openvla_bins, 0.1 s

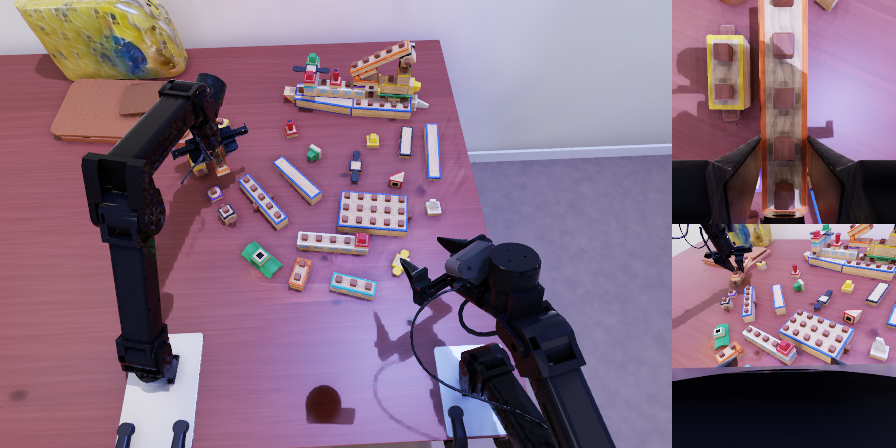R 154 50 710, -55 -39 74, 82 -39 41, 88. L -283 -159 967, -9 27 96, 91 -38 20, 31. Camera 851, 0 -47 -88

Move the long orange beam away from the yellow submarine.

128 128 128 128 128 128 255 128 132 125 128 121 115 0
